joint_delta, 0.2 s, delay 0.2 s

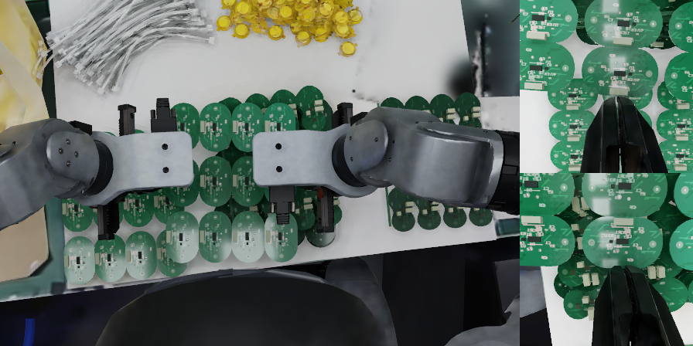R joints -59 -55 59 -36 47 68 25, 190 -51 60, 0 40 -92, 100 -4 -2, 0. L joints -74 76 -82 -34 -47 43 -32, 197 93 66, 0 -40 -92, -100 -1 1, 0. Camera 100 -2 726, 15 -1 -99, -6 -100 0

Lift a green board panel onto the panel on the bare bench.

R472607485523530572452500 L531578481504556408457500
